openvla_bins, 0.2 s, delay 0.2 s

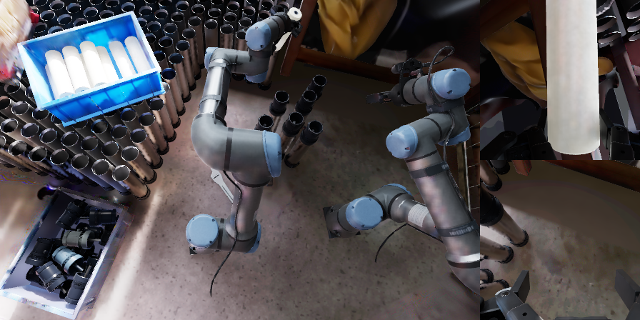R 502 -218 978, -10 -9 99, 99 -10 9, 87. L 207 -554 1049, 50 -56 66, -73 -69 -3, 52. Camera 931, 7 -35 -93

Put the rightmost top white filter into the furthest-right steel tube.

128 128 128 128 128 128 254 120 128 133 126 139 124 34
